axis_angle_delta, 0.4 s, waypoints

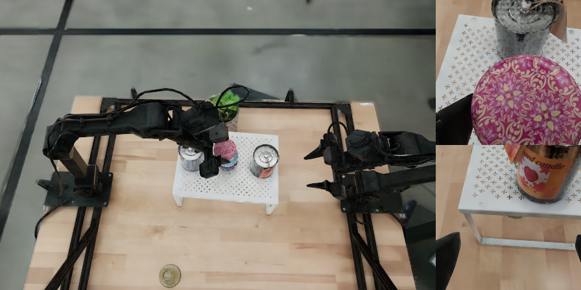R 2 -238 238, 0 74 -67, 100 -1 -1, 79. L 42 6 280, 6 -66 -75, -100 -8 0, 63. Camera -305 20 1041, 43 1 -90, 2 -100 0

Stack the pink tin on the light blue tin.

right position: 0.0 0.0 0.0; rotation: 0.17 0.64 -0.75 0.1; gripper: 8.0
left position: 1.3 -1.0 -2.2; rotation: -0.79 -0.57 0.25 0.5; gripper: 4.2
